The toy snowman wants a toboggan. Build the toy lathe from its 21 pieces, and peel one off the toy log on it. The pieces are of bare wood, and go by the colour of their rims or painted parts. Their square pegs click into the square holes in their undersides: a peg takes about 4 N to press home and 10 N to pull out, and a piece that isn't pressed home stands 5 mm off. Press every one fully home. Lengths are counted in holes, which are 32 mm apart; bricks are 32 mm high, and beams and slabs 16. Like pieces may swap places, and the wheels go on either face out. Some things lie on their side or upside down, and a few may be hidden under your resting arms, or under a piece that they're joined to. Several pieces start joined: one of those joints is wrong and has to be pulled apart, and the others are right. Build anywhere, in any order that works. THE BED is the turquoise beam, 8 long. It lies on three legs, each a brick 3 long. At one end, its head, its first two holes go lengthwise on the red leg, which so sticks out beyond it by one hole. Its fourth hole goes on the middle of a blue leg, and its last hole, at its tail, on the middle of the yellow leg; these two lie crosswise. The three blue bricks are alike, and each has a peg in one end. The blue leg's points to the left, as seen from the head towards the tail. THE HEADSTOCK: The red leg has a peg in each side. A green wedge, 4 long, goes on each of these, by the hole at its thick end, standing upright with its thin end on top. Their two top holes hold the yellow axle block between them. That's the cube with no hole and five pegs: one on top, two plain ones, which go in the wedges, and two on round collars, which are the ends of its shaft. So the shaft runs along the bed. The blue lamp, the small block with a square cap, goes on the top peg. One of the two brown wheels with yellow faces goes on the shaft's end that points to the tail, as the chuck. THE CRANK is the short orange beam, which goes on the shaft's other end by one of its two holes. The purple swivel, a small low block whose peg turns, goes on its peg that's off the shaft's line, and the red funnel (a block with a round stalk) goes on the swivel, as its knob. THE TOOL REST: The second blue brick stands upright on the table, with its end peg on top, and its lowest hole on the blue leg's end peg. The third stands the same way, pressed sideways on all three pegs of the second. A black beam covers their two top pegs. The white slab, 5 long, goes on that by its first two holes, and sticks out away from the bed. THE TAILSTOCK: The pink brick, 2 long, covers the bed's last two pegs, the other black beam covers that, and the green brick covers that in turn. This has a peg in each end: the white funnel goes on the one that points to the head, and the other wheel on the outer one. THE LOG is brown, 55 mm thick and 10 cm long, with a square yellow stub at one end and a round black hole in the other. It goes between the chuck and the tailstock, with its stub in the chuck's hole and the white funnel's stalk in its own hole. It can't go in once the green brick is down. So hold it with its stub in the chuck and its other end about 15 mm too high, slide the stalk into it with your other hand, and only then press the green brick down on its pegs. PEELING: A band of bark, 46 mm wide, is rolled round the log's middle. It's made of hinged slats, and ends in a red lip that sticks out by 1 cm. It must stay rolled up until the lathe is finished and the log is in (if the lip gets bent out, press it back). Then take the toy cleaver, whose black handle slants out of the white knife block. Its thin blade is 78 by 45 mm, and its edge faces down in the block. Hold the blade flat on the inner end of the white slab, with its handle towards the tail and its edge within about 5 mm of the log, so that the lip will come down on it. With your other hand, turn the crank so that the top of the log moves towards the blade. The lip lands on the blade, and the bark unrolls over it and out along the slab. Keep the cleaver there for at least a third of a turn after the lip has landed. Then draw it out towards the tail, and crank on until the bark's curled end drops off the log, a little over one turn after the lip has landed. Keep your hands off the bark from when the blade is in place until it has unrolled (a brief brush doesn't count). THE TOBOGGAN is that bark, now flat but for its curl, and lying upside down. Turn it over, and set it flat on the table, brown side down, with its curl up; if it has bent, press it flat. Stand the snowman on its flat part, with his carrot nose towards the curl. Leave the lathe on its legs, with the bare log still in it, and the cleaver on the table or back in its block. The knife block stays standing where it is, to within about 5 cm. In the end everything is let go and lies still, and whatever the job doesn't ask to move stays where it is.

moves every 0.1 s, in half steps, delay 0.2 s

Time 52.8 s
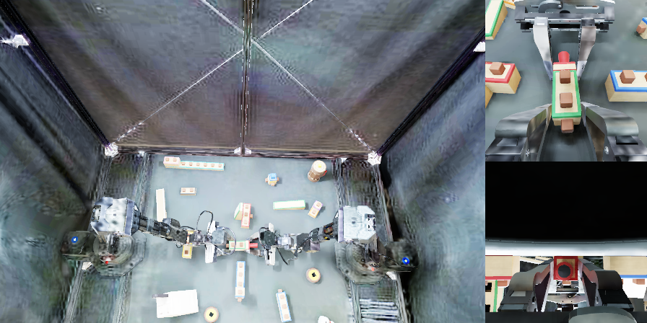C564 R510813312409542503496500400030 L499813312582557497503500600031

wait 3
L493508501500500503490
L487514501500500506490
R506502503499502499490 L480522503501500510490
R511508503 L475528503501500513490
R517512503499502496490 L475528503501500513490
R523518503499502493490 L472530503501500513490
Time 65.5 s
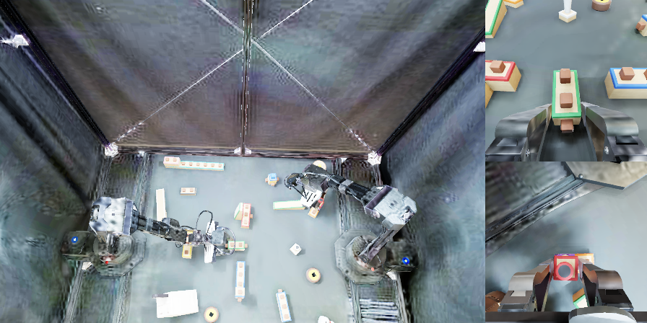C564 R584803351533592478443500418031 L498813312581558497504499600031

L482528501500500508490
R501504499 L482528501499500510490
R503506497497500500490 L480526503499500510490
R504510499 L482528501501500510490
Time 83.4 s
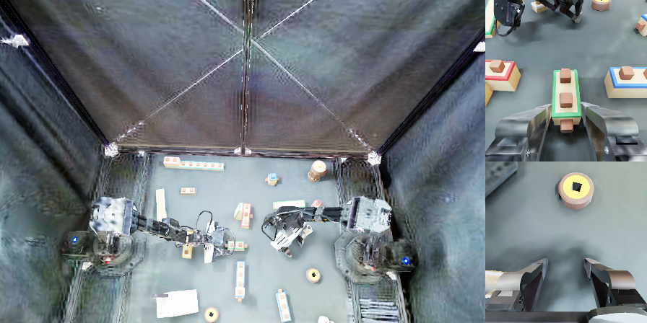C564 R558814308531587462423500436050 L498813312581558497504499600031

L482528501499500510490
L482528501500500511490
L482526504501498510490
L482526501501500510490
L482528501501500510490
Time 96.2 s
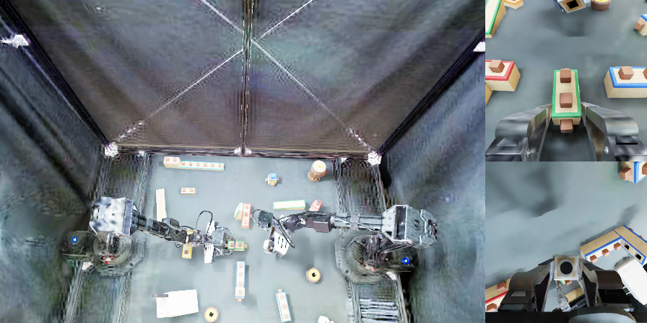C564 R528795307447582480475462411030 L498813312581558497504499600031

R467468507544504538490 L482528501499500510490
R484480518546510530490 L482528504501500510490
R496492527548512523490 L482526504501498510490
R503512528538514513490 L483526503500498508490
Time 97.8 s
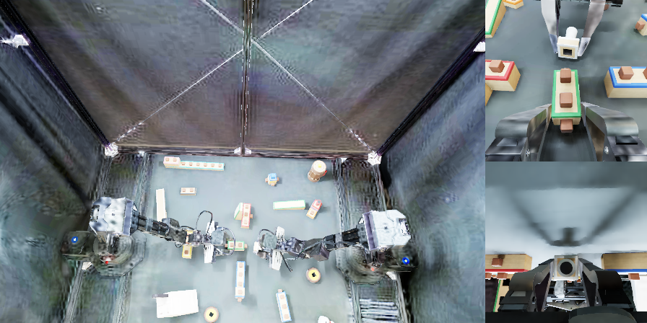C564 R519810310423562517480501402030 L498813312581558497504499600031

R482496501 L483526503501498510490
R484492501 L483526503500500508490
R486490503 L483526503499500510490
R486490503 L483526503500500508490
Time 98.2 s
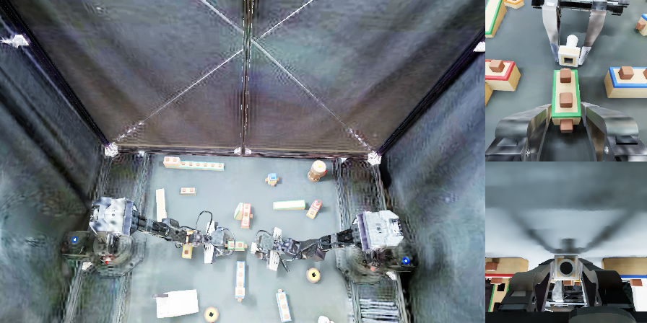C564 R517812310423561517480501402030 L498813312581558497504499600031

R486490503 L483526503501500510490
R486490503 L483526503501500510490
R486490503 L482528504501498510490
R486490503 L483526503500498508490
R486490503 L483526503500500508490
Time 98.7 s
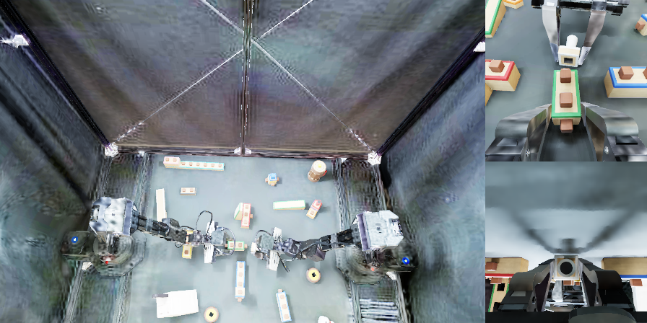C564 R517812310423561517480501402030 L498813312581558497504499600031

R486490503 L483526503500500508490
R486490503 L483526503499500510490
R489492503 L483526503501500510490
R491494503 L483526503501500510490
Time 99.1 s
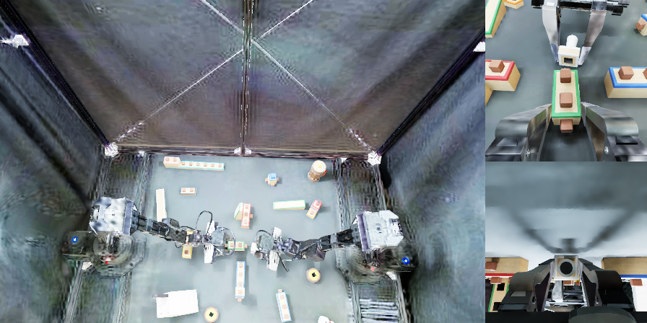C564 R517812310423561517480501402030 L498813312581558497504499600031

R493496501 L483526503499498510490
R493496501 L482528501501500510490
R496496501 L483526503501498510490
R494496500 L483526503501498510490
R496498501 L482528504499500510490
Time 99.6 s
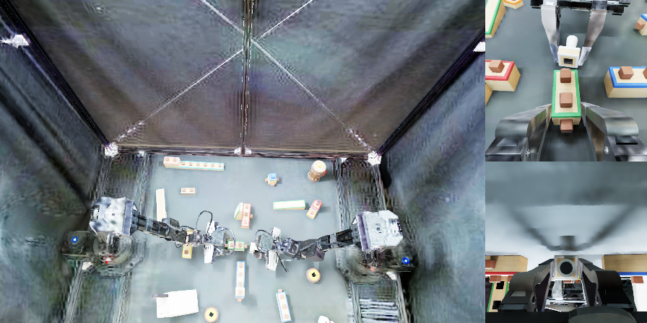C564 R516811310422560517480501402030 L498813312581558497504499600031

R496496501 L482526504499500510490
R496496501 L482528504501500510490
R496496501 L482526504501498510490
R494496500 L483526503500498508490
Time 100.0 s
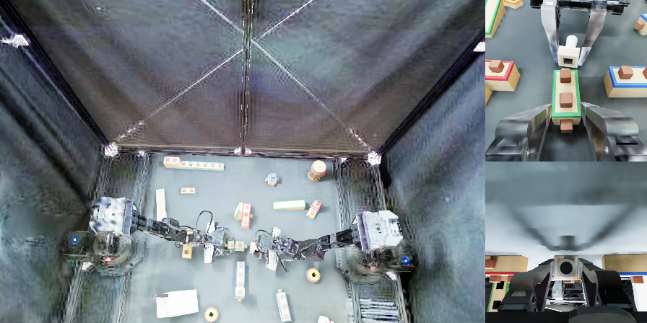C564 R516811310422560517480501402030 L498813312581558497505499600031

R496496501 L482526504499498510490
R496496501 L483526503500500508490
R490498501 L482528504501498510490
R483498500 L483526503500498508490
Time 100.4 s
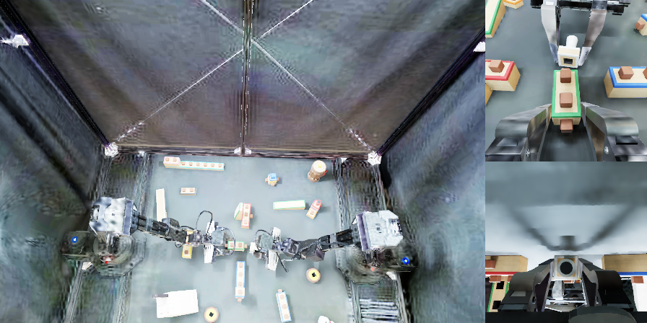C564 R516811310422560517480501402030 L498813312581558497504499600031

R483500500 L482528504501498510490
R486500500 L483526503500500508490
R486500500 L483526503500500508490
R486498500 L483526503500500508490
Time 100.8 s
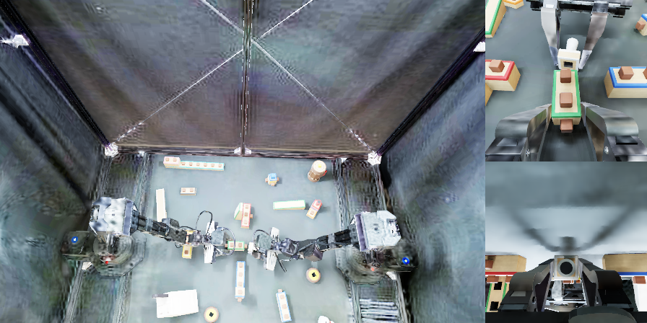C564 R514811310422560517479501402030 L498813312581558497504499600031

R483498500 L483526503500500508490
R483498500 L483526503501500510490
R484498501 L482528504501500510490
R482496501 L483526503500498508490
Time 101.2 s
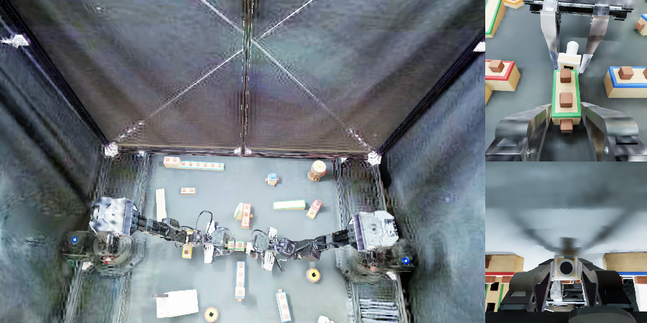C564 R512812310422560517479500402030 L498813312581558497504499600031

R500500500500500500490 L482526504499498510490
L483526503501500510490
L483526503501500510490
R500496500 L483526503500498508490
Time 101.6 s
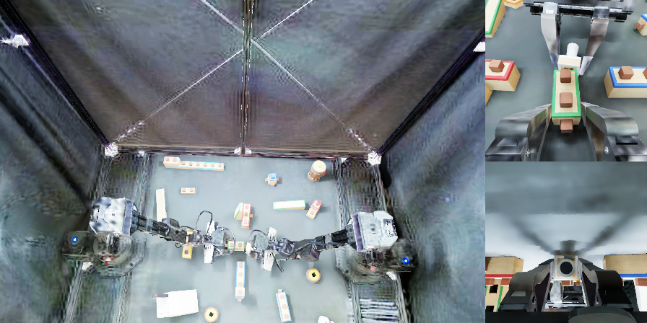C564 R512812310423561517479500402030 L498813312581558497504499600031

R504498499 L482528504499500510490
R504496499 L483526503500500508490
R504496499 L483526503501498510490
R506498497 L483526503501498510490
R504496501 L483526503501498510490
R500496506500500503490 L483526503500500508490
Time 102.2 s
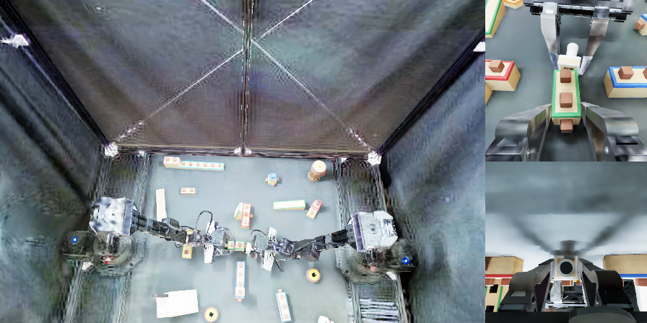C564 R512812310423561517479500402030 L498813312581558497504499600031

R496494510 L483528503499500510490
R496496513501500504490 L482526504499500510490
R496496516503502506490 L483526503500500508490
R497496517504502507490 L483526503501498510490
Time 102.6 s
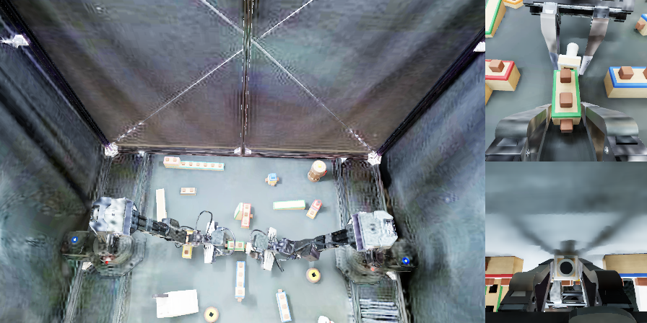C564 R512812310422561516480500402030 L498813312581558497504499600031

R500498523501504504490 L483526503501498510490
R503502525500508503490 L483526503500500508490
R504504527499510501490 L483526503500500508490
R507506524499508499490 L483526503500500508490
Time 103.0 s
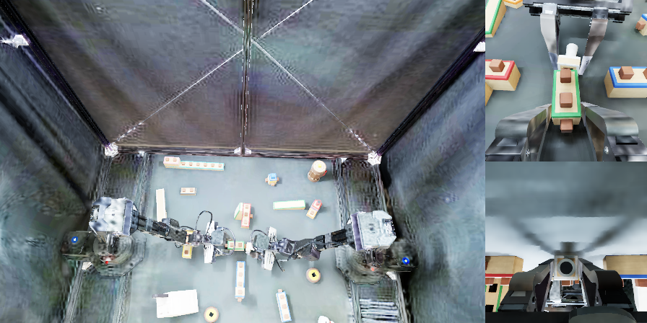C564 R512812311421559516480501402030 L498813312581558497504499600031

R503506525499504501490 L483526503501500510490
R498506524499498504490 L483526503501500510490
R498506527500496508490 L483528503501500510490
R501504527500494508490 L483526503500500508490
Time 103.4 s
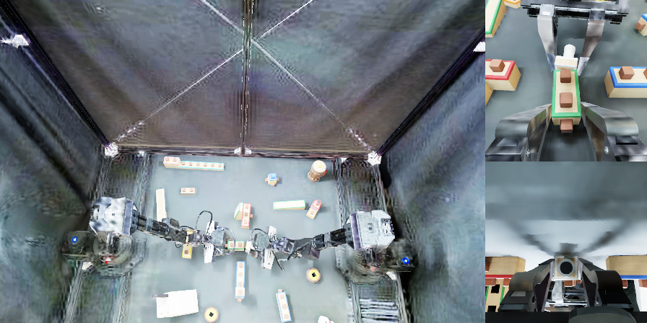C564 R512813311420558515481500402030 L498813312581558497504500600031

R505506525500494508490 L483526503500500508490
R510506527500494508490 L483526503501498510490
R510506527500494508490 L483526503501498510490
R510506527500494508490 L482526501500500508490
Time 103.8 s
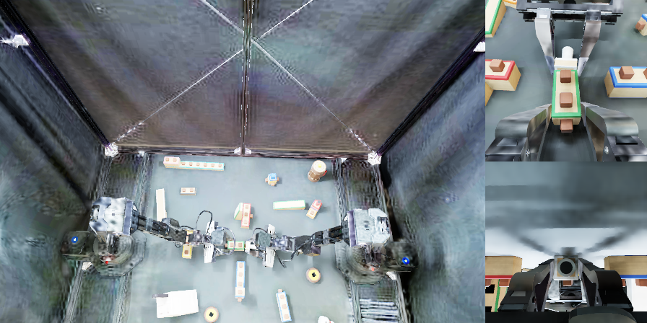C564 R511813312416554509489500401030 L498813312581558497504500600031

R504502521500498506490 L482526501500500508490
R501498516499500504490 L482526501501500510490
R497498514 L483526500501500510490
R491494508500502503490 L482526501501500510490
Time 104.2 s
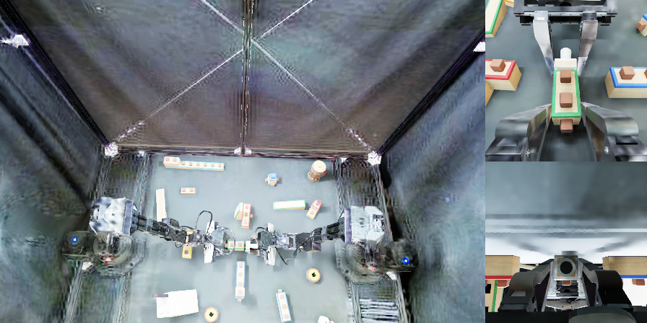C564 R511813312413549503496500400030 L498813312581558497504500600031

R489492503501500504490 L483526503500500508490
R486490500 L482526501501500510490
R486490500 L482526501501500510490
R489492500 L483526500501500510490
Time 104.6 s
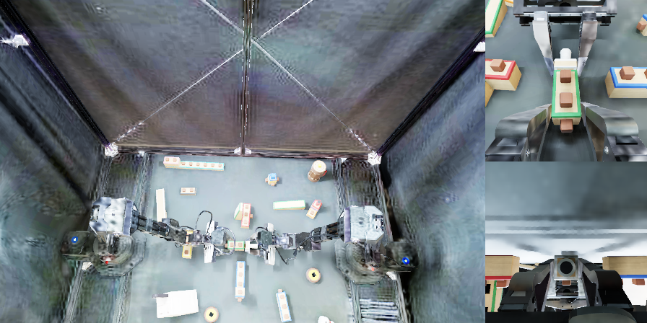C564 R511813312413549503496500400030 L498813312581558497503500600031

R490492501 L482528501500500511490
R489490500 L483526503500500508490
R500500500500500500490 L482526501501500510490
L483526500501500510490
L483526500500500508490
L483526500500502508490
L483526503500500508490
L482526501501500510490
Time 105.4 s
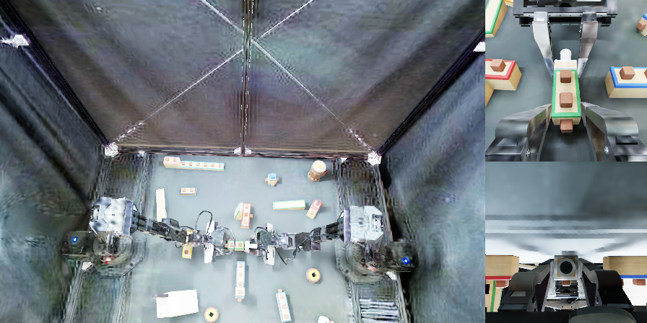C564 R510813312413549503496500400030 L498813312581558497503499600031

L482526501501500510490
L483526500500500508490
L483526503500500508490
L483526500500500508490
L482526501501500510490
L482526501501500510490
R493496499 L489520500500500506490
R490492499500502503490 L493514499500500503490
R490492499 L493514499
R487488499 L496510499
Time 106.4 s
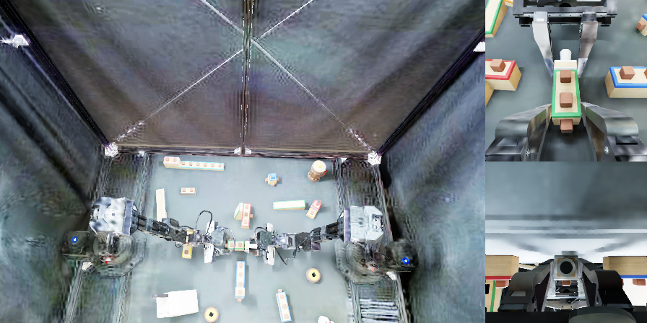C564 R510813312413549503496500400030 L498813312581558497504500600031

R486486500 L500506500500500500490
R483484497 L503502497
R484484498500498506490
R484488498500496508490 L501504499
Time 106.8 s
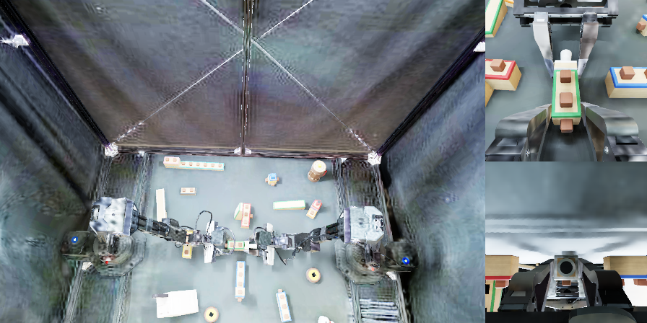C564 R510813312413550504495500400030 L498813312582558497504500600031

R486488500500496508490 L503502497
R484488498500496508490 L503502497
R487490499499496510490 L501504499
R487488499499494510490 L503502497
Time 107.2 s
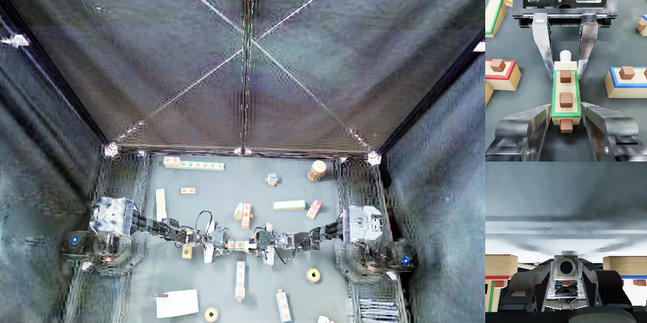C564 R509813312413549502497500400031 L498813312582558497504500600031

R486488500499498507490 L503502497
R487486499500504503490 L503502497
R487488499 L504502499
R486488500 L504502499
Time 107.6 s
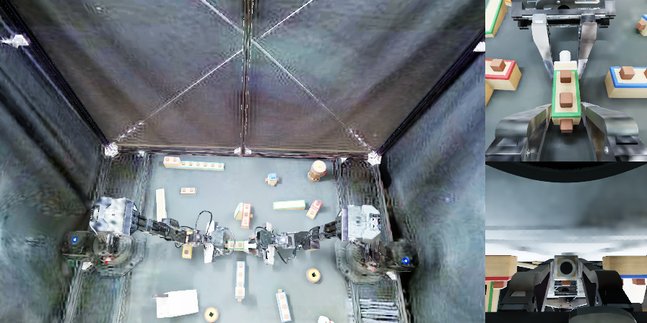C564 R509813312412547501499499400031 L498813312581558497503500600031

R486486500
R487488499 L504502499
R487488499 L504502499
R486486500 L504502499
